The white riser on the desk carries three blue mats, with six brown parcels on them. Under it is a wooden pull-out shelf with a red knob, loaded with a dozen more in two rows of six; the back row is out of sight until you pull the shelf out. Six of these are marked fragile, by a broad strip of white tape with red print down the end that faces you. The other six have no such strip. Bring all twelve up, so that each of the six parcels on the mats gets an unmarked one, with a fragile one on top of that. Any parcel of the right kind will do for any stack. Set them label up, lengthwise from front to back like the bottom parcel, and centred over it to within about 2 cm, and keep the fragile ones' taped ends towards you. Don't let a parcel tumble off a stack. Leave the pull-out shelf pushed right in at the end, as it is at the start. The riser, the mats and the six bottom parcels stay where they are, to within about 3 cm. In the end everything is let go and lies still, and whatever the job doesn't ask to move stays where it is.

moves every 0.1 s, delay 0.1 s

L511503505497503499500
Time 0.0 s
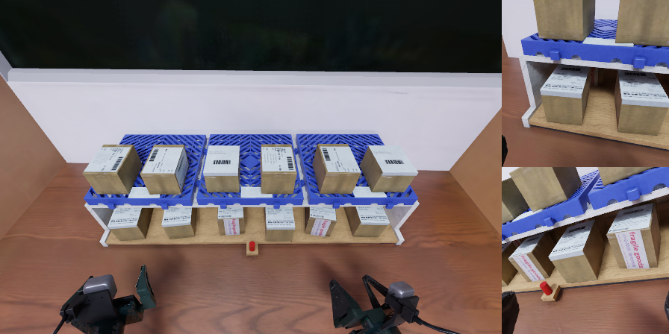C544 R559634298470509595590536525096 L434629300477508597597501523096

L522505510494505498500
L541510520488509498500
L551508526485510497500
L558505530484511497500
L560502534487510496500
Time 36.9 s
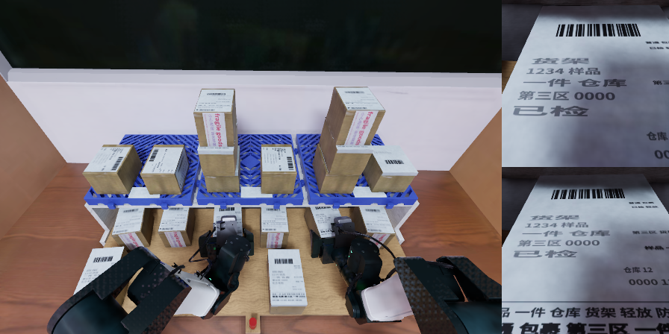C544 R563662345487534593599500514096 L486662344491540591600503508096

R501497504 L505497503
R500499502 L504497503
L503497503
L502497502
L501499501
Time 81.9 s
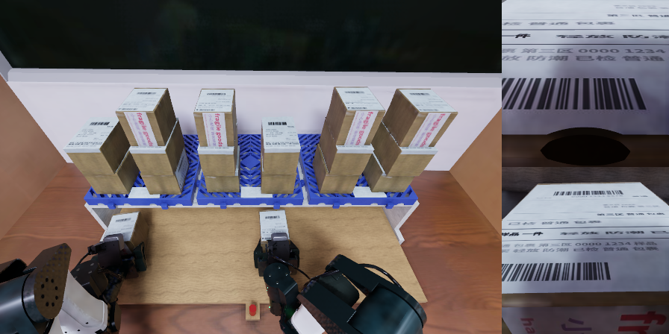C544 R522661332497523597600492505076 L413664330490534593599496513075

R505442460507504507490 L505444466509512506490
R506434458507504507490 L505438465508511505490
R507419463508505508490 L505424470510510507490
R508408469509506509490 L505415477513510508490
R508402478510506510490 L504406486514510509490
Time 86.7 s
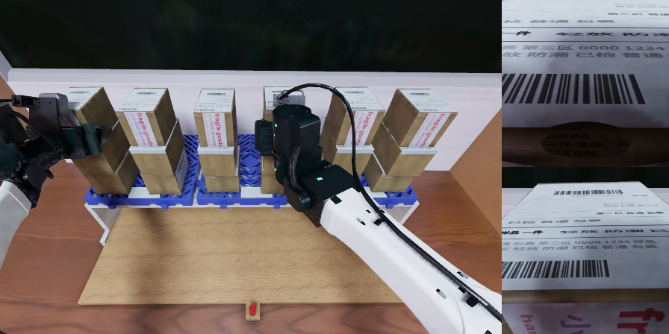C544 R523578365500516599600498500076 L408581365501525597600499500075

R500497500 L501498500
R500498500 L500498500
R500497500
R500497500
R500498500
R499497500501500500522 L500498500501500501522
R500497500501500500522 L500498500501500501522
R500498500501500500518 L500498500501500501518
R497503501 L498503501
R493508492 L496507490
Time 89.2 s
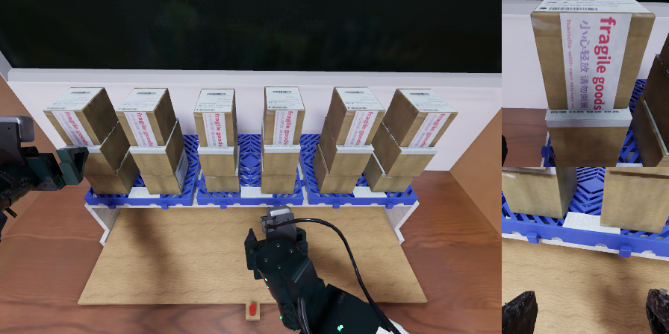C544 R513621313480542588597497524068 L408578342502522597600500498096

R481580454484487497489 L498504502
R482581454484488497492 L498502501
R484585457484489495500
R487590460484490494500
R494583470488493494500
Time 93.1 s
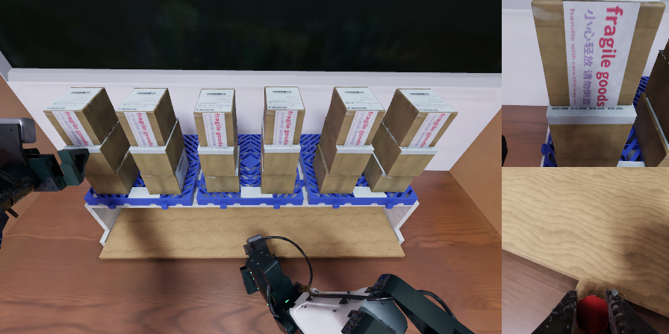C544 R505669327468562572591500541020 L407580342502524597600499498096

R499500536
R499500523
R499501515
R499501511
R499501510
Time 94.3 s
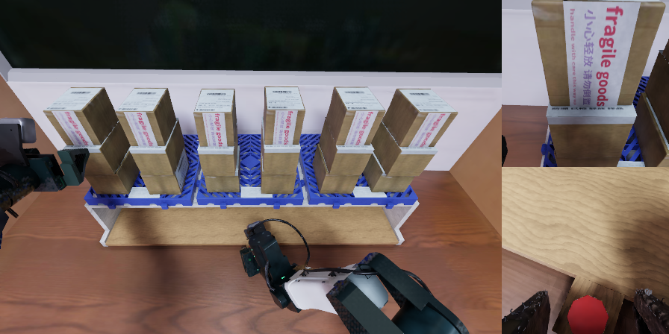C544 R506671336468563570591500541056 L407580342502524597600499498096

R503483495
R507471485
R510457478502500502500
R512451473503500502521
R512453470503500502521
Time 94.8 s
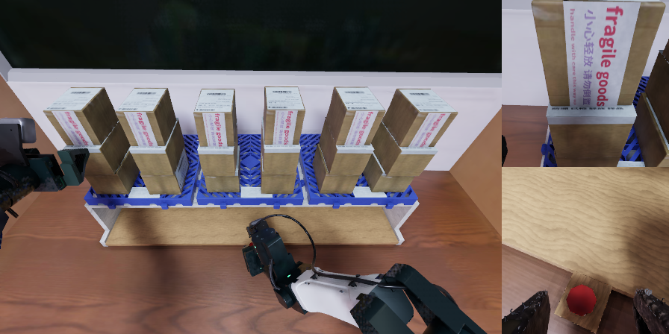C544 R508663333468564570591499542061 L407580342502524597600499498096

R511465473502500501530
R508474477502500501521
R505487484501501500509
R504496488
R503500490
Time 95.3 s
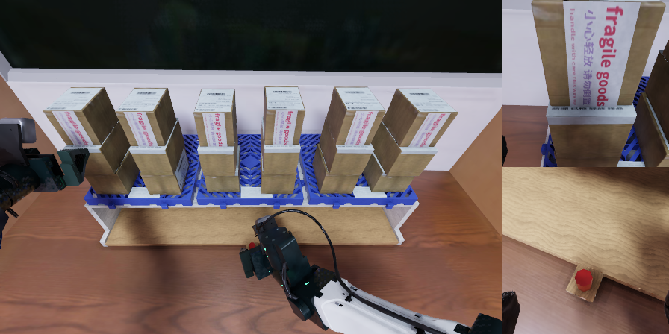C544 R511651327466562571590500543096 L407580342502524597600499498096

R503500492
R503499492
R503499494
R502498497
R501499498
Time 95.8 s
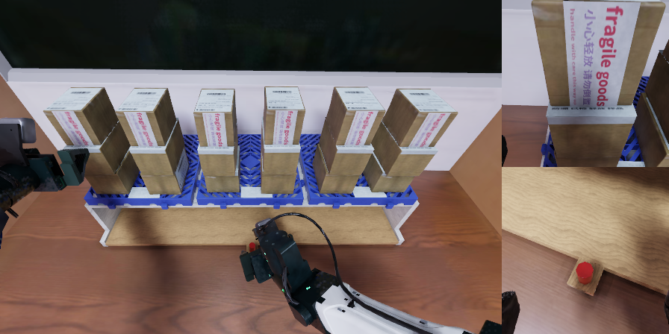C544 R511651325467562571591499542096 L407580342502524597600499498096

R501500499
hold
hold
hold
hold
R498510502500500500460
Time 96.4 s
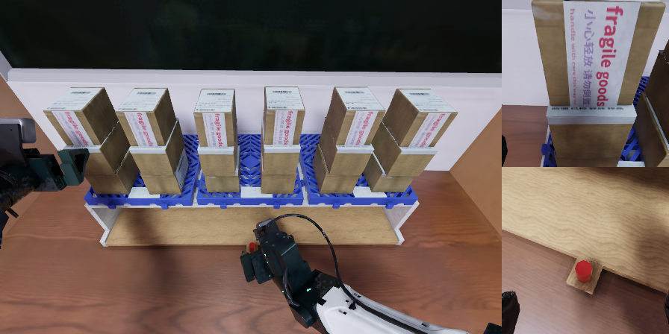C544 R512651324468562572591499542096 L407580342502524597600499498096

R495520503500500500460
R493533504499500500460
R493547503497500498460
R494551503496500497462
R494548504497500497481
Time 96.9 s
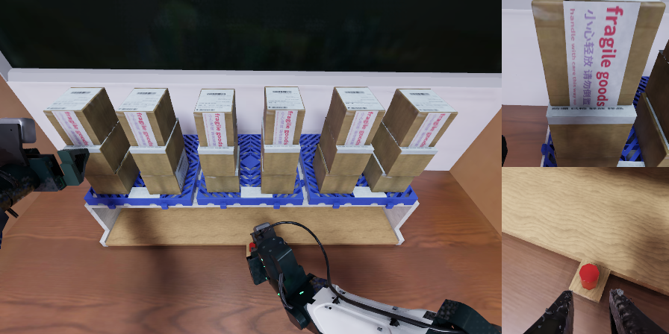C544 R509658326466560573591500542017 L407580342502524597600499498096

R496536507498500498500
R498526509498500498500
R499516511
R498509513
R496503517
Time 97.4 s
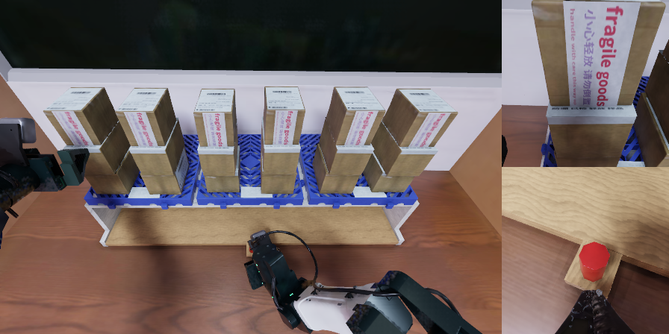C544 R508670327468563571591499542003 L407580342502524597600499498096

R496500520
R497500517
R497502513
R497502510
R496502510
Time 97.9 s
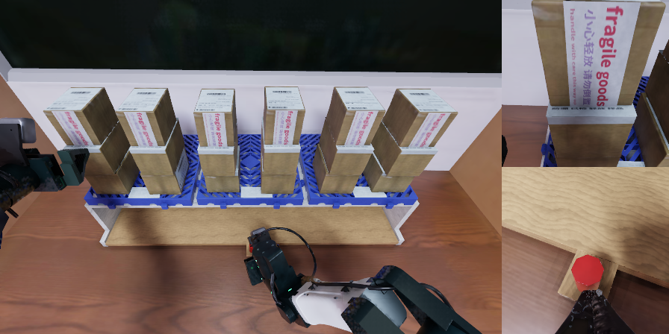C544 R508669330468562571591500541003 L407580342502524597600499498096

R499493504
R502484497
R508470486500499501531
R510453478502499502531
R510455477503499502540
R508464479503499502540
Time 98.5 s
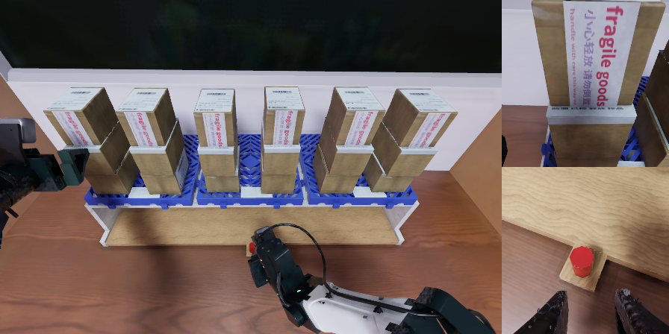C544 R512658325468562571591500541047 L407580342502524597600499498096

R505484485501499500540
R503496491500500500531
R502502495499500499517
R502504495499500499505
R501502496
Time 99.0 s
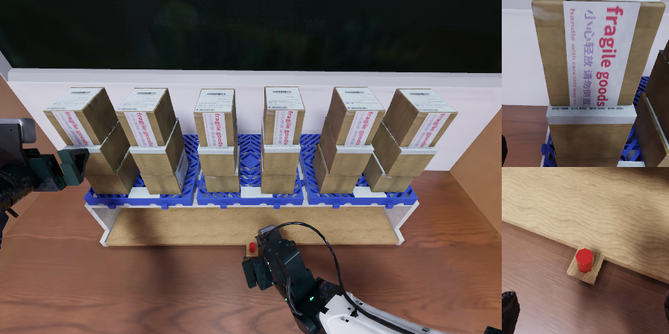C544 R513653322467562572591500542096 L407580342502524597600499498096

R501502497
R500500498
hold
hold
hold
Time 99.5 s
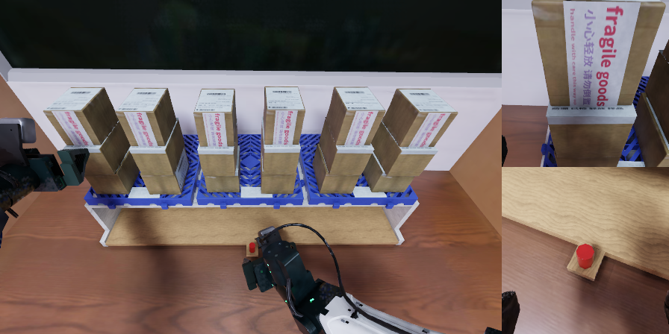C544 R513654321467562571591499542096 L407580342502524597600499498096

hold
hold
R497506505500500500460
R494511510500500500460
R490521518499500499466
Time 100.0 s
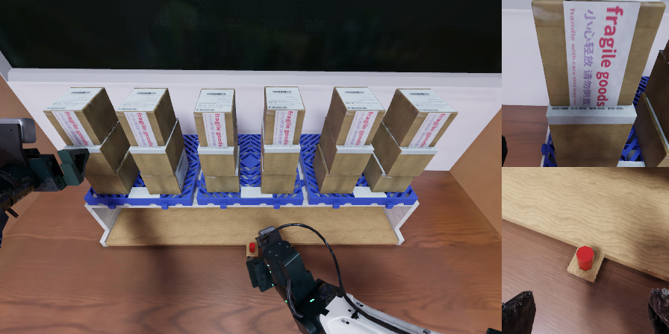C544 R512653322467561572591500542066 L407580342502524597600499498096

R488529523498500498484
R484526528499500499493
R483521530
R486518528
R490517525
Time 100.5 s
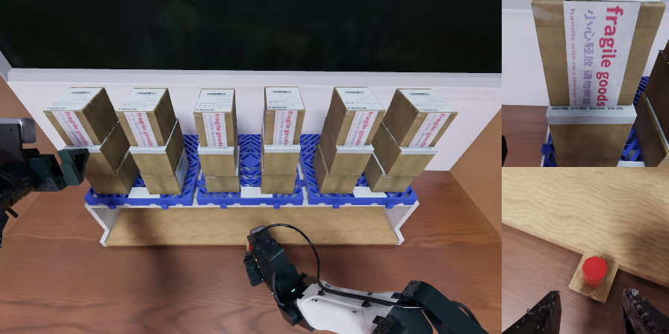C544 R507665329468563571591499542041 L407580342502524597600499498096

R493515522
R494513521
R496508517500499501466
R497504513500499501466
R496501510501498501486
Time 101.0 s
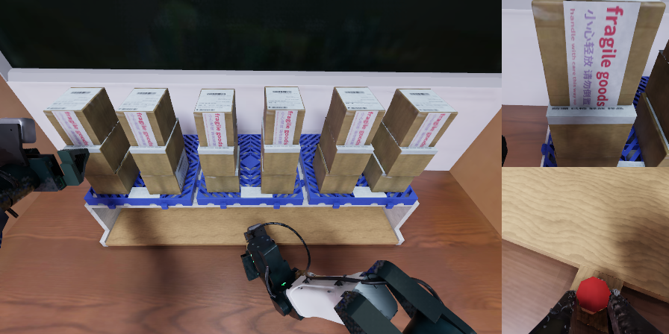C544 R506669333470563572592498540021 L407580342502524597600499498096

R494501509501498501489
R494502509500498501489
R494502509500498501489
R494501511
R494502513
R494501515
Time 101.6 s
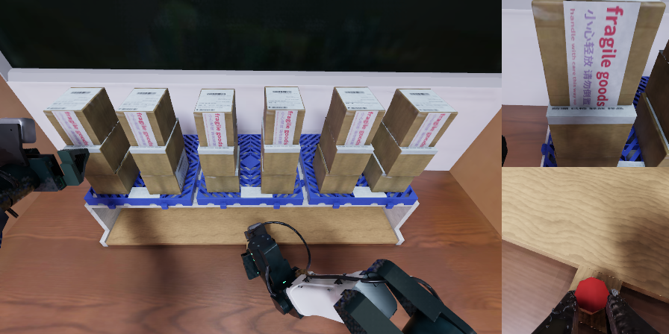C544 R506669334470563572592499540020 L407580342502524597600499498096

R494501515
R494501518
R494501520
R494501520
R494501520501497501490
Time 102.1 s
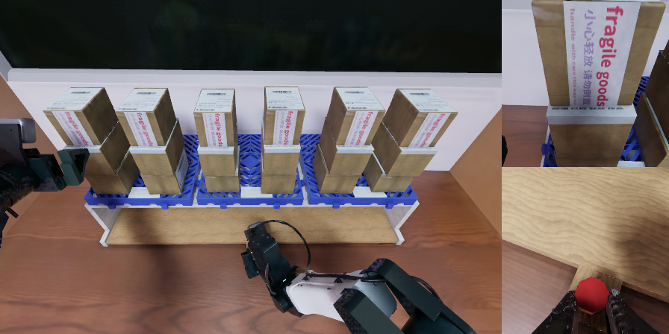C544 R506669334470563571592499540020 L407580342502524597600499498096

R494501520501497501490
R494501520501497501490
R494501520501497501490
R494501520501497501490
R494501520501497501490
R494501520501497501490
R494501520502498501490
R494501520502497501490
R494501520501498501490
R494502520501498501490
R494501520502498501490
R500500500500500500490
hold
R500500496
R500500496
R501500496500500500538
R502500497500500500538
R501500497500500500522
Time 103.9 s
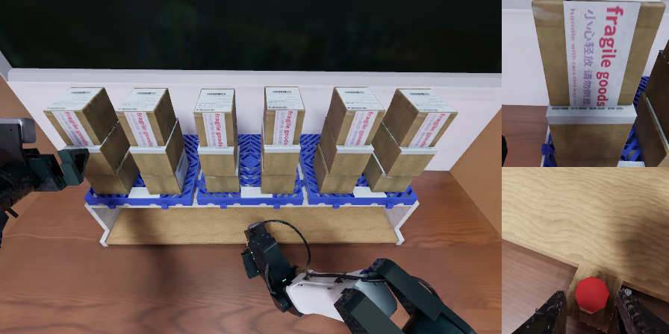C544 R506669334470564571592499540045 L407580342502524597600499498096

R501499498
R503493494
R504487489
R507473482
R509465477
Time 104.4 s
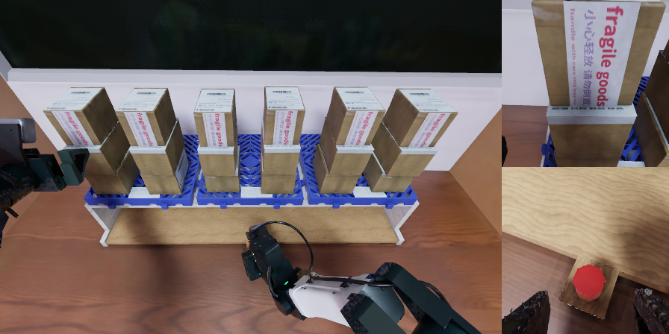C544 R508668331470564570592499540056 L407580342502524597600499498096

R510459476501501501521
R511459476502501501521
R510469480501502501530
R509477484501502500521
R506491491500502499509
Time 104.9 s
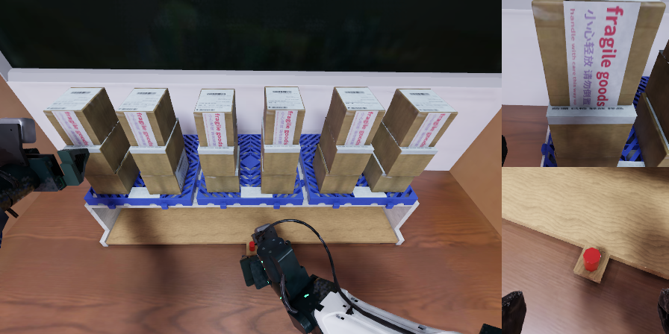C544 R511652321468563571591500541091 L407580342502524597600499498096

R504499495
R504503498
R503504498
R503504498
R503503498
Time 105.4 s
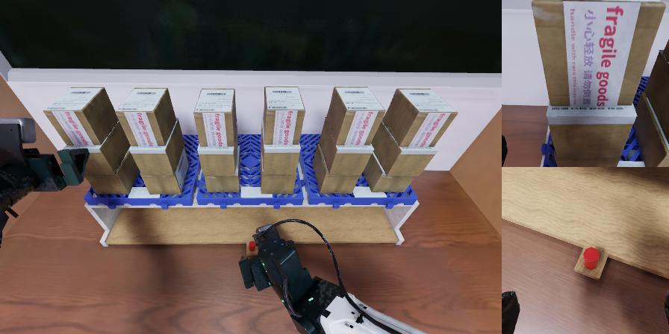C544 R512649320469562572591499540096 L407580342502524597600499498096

R502503498
R501501499
hold
hold
hold
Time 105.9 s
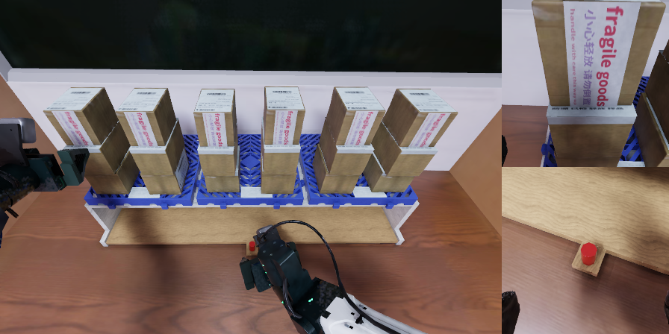C544 R512650320470563571592499540096 L407580342502524597600499498096

hold
hold
hold
hold
hold
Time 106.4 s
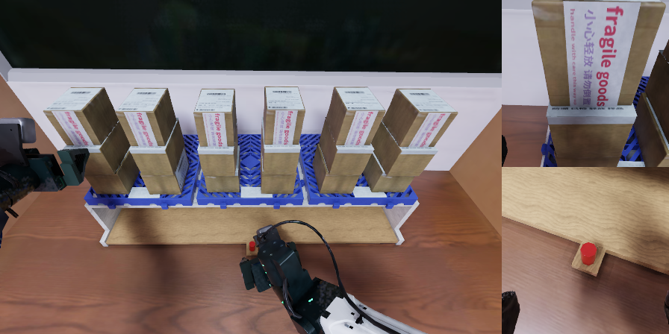C544 R512650320470563571592499540096 L407580342502524597600499498096

hold
hold
hold
hold
hold
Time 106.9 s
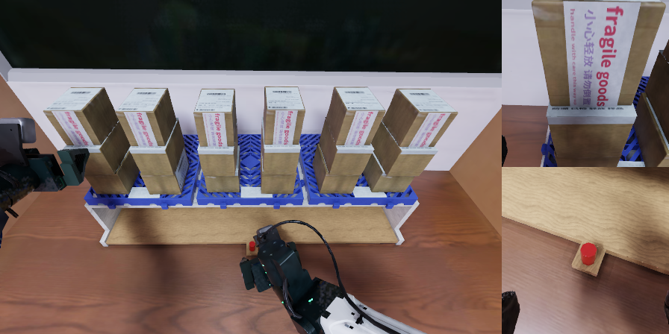C544 R512650320470563572592499540096 L407580342502524597600499498096

done
